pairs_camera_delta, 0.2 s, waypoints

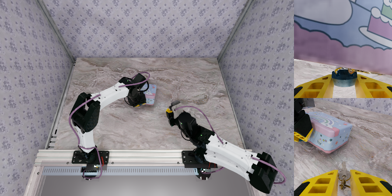R 129 65 883, -40 -53 75, 89 -41 19, 13. L -39 34 982, 25 39 88, 94 -33 -12, 25. Camera 945, 0 -50 -86

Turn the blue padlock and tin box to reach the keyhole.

R: position x=-38 y=+1 z=+5 rotation rx=+7.1 ry=+5.6 rz=+1.2 grip=-13 | L: position x=+13 y=-12 z=-19 rotation rx=-6.7 ry=+9.4 rz=+0.5 grip=-10
